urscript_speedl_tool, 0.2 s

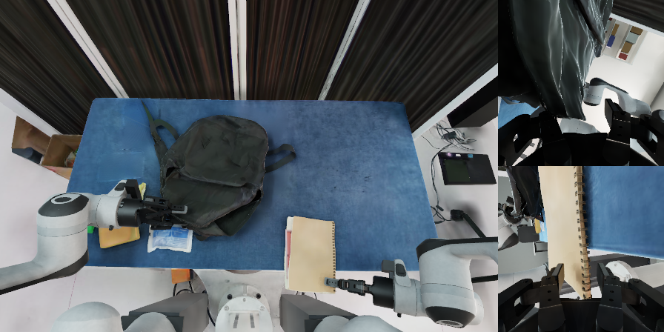R 246 832 -30, -91 37 16, 37 93 -7, 40. L -176 729 141, 99 12 -4, 12 -93 35, 50. Camera 840, 1 93 37, 100 -1 0

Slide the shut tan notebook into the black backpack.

speedl(in_tool([0.001, 0.000, -0.007, 0.00, 0.00, 0.00]), a=5) # right
rq_move(255) # right
speedl(in_tool([0.000, 0.002, -0.001, 0.00, 0.00, 0.00]), a=5) # left
rq_move(223) # left
